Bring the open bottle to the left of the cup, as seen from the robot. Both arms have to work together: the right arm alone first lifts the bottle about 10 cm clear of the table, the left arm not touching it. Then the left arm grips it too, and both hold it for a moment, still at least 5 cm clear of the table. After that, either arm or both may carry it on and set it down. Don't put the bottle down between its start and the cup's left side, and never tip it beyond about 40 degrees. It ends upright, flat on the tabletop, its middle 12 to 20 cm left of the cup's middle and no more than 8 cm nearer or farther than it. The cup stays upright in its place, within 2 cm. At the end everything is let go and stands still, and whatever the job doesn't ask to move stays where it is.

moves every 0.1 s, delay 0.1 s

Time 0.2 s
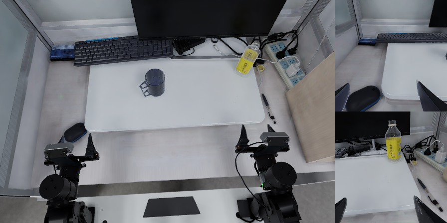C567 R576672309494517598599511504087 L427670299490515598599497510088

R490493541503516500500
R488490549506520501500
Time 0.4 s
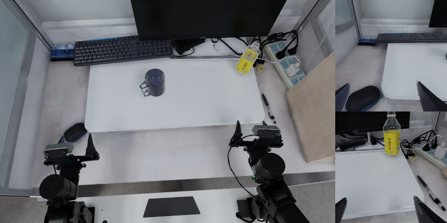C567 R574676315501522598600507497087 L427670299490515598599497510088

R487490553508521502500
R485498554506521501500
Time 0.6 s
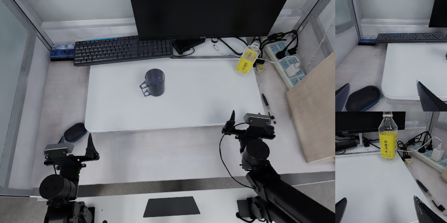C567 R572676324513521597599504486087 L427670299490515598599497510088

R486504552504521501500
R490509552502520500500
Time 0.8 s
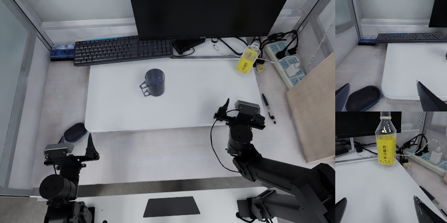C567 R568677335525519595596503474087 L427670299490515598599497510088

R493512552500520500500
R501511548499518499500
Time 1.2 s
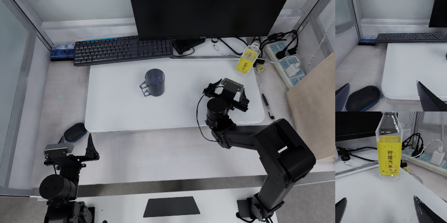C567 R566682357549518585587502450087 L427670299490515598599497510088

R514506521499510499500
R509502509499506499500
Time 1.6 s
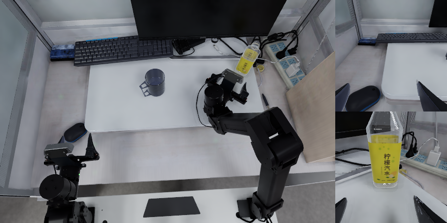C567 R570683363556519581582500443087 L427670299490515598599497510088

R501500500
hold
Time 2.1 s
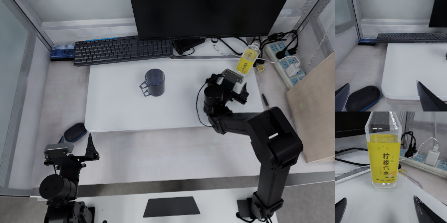C567 R570683363556519580582500443087 L427670299490515598599497510088

R508499511501498500500
R515499523501496500500
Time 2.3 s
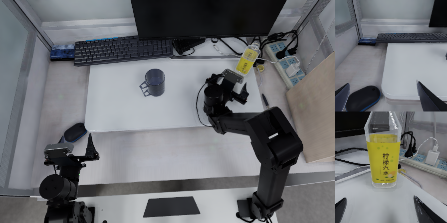C567 R570683363556519580582500443087 L427670299490515598599497510088

R521500534501495500500
R521501538500494500500
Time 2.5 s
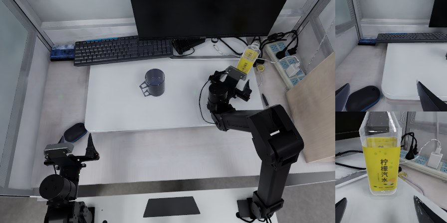C567 R576683369555518581583501444087 L427670299490515598599497510088

R517501533500494499500
R514501527499496499500
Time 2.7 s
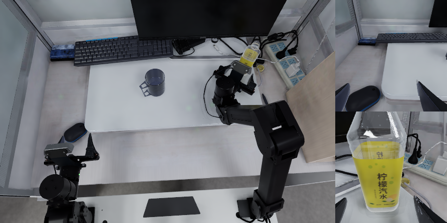C567 R579684374553519582584501445087 L427670299490515598599497510088

R508500519
R504500514
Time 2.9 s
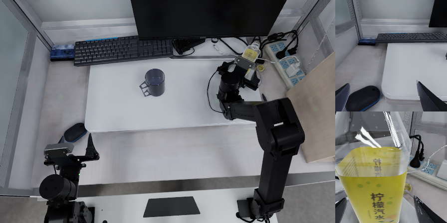C567 R582684378553519583584501446087 L427670299490515598599497510088

R502502507500498500460
R500502503499498500460
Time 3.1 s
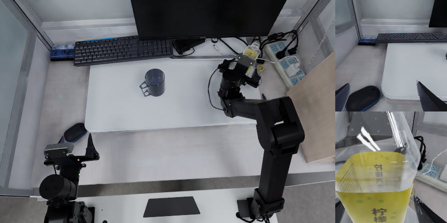C567 R583684380552519583585501447081 L427670299490515598599497510088

R499501501500499500460
R499500501500499499460
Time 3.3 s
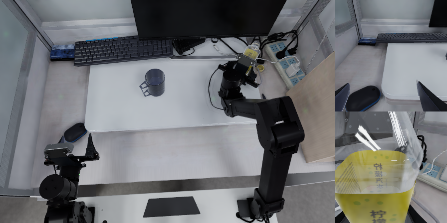C567 R583684381552519583585501447054 L427670299490515598599497510088

R499500501500499499460
R499500501500499500460
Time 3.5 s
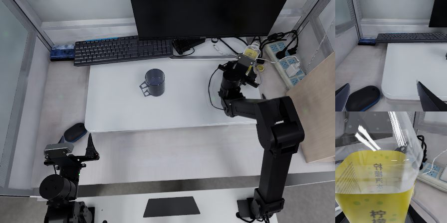C567 R583684381552519583585501447054 L427670299490515598599497510088

hold
hold
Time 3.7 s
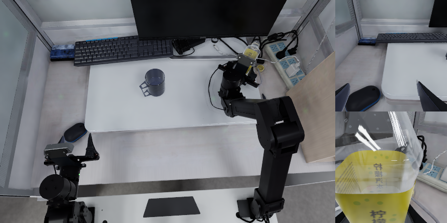C567 R583684381552519583585500447054 L427670299490515598599497510088

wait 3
R500492500 L505497506500504500500
R500484500 L509495511500507500500
R499471500500495500490 L516487520503513500500
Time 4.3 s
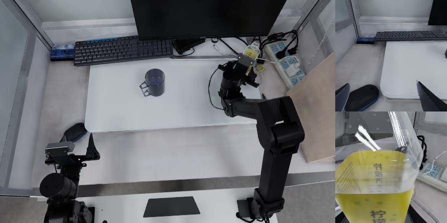C567 R583684381551521584586499448054 L428672301494519598600497506088

R500458501502492500490 L520478525505517501500
R499449501503482500490 L525473530506521501500
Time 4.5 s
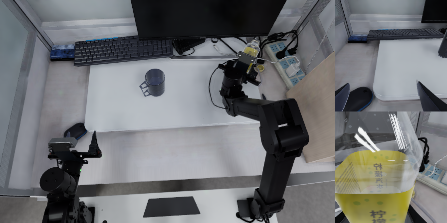C567 R582677381546521586588500453054 L432671305504519598600496496088

R496449500502474499490 L527471533507522501500
R486453498502470499490 L527473533507523501500
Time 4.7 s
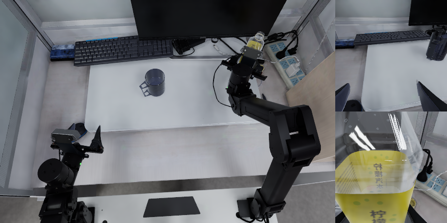C567 R582671381537520591592500462054 L436668309515518597599495486088

R475456495502468499490 L527473533507523501500
R462468491501467499490 L527474532506523501500
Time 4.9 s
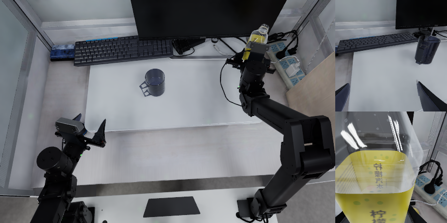C567 R581663381520520596598501480054 L441665315529517594596495472088

R455477488501467499490 L528476532505523501500
R453487486502468499490 L528478531504523501500
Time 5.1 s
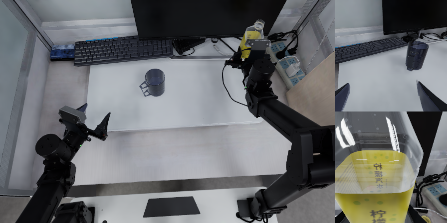C567 R573658379499520598600501501054 L446661322542515590591495458088

R452491485502467499490 L528480530504523500500
R452491485503468499490 L528480530504523500500
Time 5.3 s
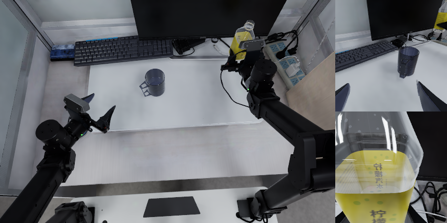C567 R564658377479521595598502521054 L451658328555513583584495446088

R452489485503468499490 L528481529504523500500
R452487485504468499490 L528481529503523501500
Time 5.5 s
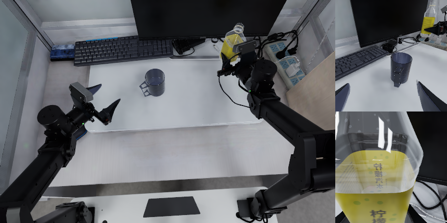C567 R556658374461522589592502540054 L457655334566511574575496434088

R451489485504467500490 L527483528502523501500
R450492483503467500490 L527485528502523500500
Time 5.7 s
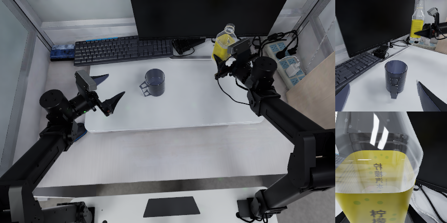C567 R548657372444521580582502557054 L462651340576510564565497424088

R451493482502467500490 L528486527501523500500
R452492482503467499490 L529486526501523500500
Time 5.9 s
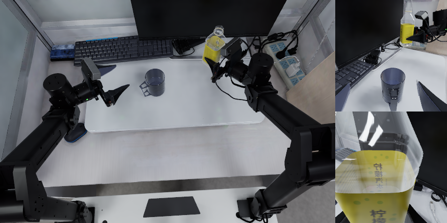C567 R538656370429520567569502572054 L467648346585509553553498415088

R452493481503466499490 L531486524501523500500
R453494480502466499490 L532488522501523500500
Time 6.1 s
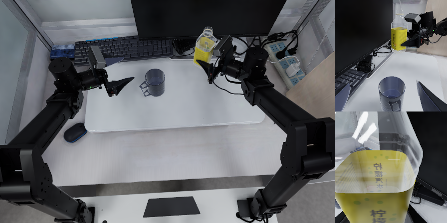C567 R530656368417520552553501585054 L473645351591508540540499408088

R453495479501466500490 L533489520501523500500
R458496480501470500490 L532492514501521500500
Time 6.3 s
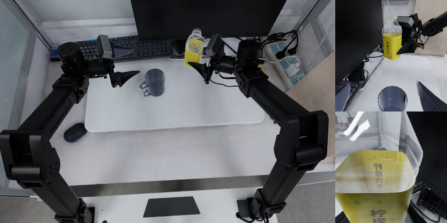C567 R521655366408520533534501594054 L479643356596508526527500404088

R463497481501473500490 L531494509500519501500
R473496484501478500490 L524497504500515501500
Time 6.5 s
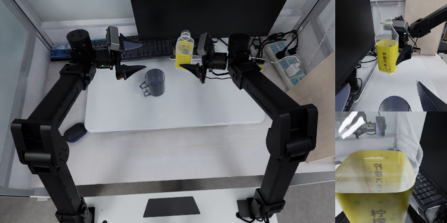C567 R513655363404520517517501598054 L485642360599507514514501401088

R481496486500483501490 L518499499499511500500
R491496489500490501490 L509500497499506499500
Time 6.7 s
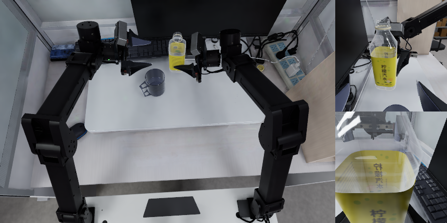C567 R508655362402521505505500600054 L490641361600508505505501400088

R497495492500494502490 L503498497500503499500
R499493495501496502490 L500496498
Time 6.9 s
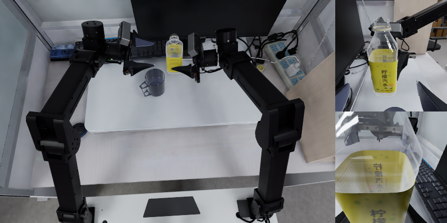C567 R506656361402521501501501600054 L492642360600508502502499400088

R499493495501497502490 L500496498
R500493495500497502490 L500497498
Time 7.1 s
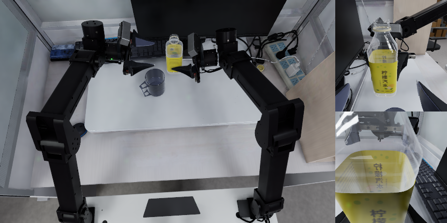C567 R506656361402521500501500600054 L492642360600508502502500400088

R500494495500498502490 L500497498
R500494496 L500498498
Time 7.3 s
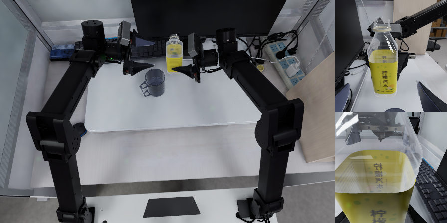C567 R506656360402521500500501600054 L492642360600508501501500400088

R500495498 L500498499
R500495498
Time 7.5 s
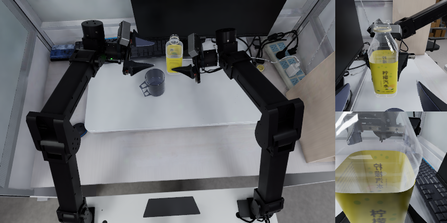C567 R506656360402520499499501600054 L492642360600507501501500400088

R500496499
R500497500
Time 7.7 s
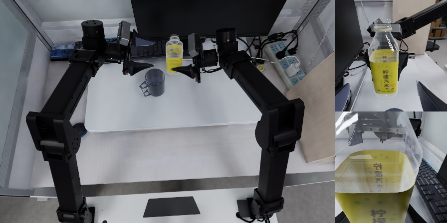C567 R506655360402520499499500600054 L492641360600507501501500400088

hold
hold
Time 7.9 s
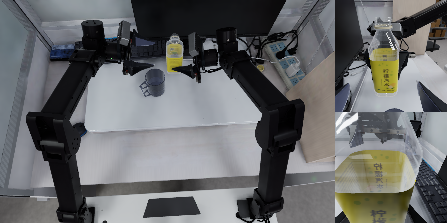C567 R506654360402520499499500600054 L492641360600507501501500400088

hold
L511500500
L523500501
L535499503500501501500
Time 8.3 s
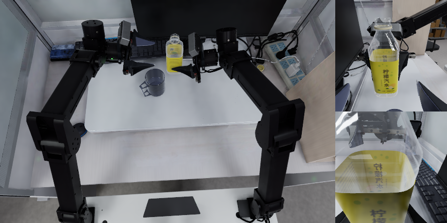C567 R506654360402520499499500600054 L494641360600507501501500400088

L539499504
L532503505
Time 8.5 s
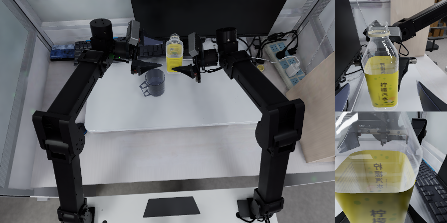C567 R506654360402520499499500600054 L501640359600507499498502400088

L525504506
L516502506
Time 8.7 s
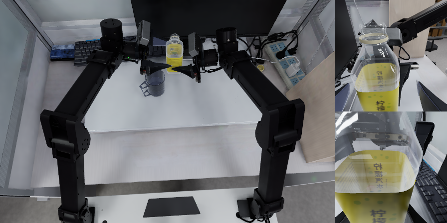C567 R506654360402520499499500600054 L507641359600508498498500400088

L512501505
L507501504500498500460
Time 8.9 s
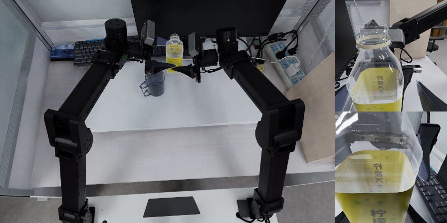C567 R506654360402520499499500600054 L510641359600508498498500400088

L503502504500498500460
L501502504500498500460
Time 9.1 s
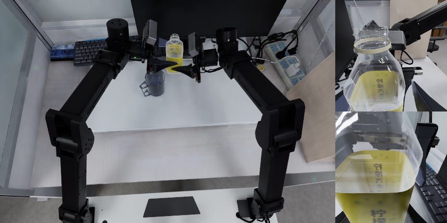C567 R506654359402519498498500600054 L511641360600508499499501400056

L500503502499499500460
L500503501499500500460
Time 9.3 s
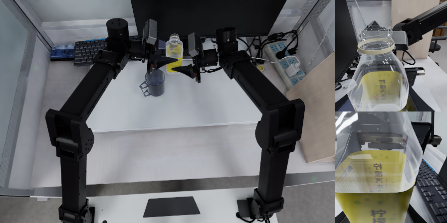C567 R506654359402519498498500600054 L511640360600508500499501400054

L501503501499500500460
L500503501499500500460
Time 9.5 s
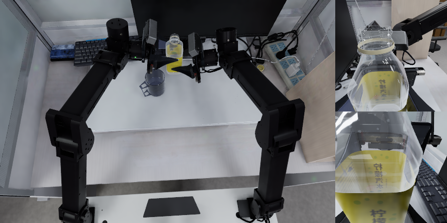C567 R506654359402519498498501600054 L511641360600508500499501400054

L500503501
L500502501
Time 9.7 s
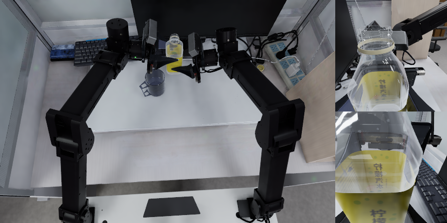C567 R506654359402520498498501600054 L511641360600508499499501400054

L500502501
L500502501
